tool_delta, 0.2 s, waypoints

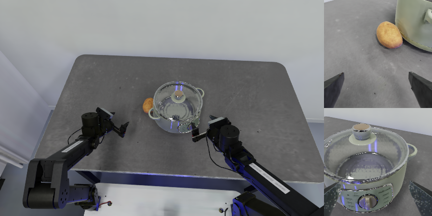R 173 725 405, -37 37 85, 92 2 39, 88. L -199 811 463, 47 51 72, 82 4 -57, 88. Camera 915, 0 84 54, 100 0 0

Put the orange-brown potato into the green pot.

R539480543505491496500 L518503555472486517500
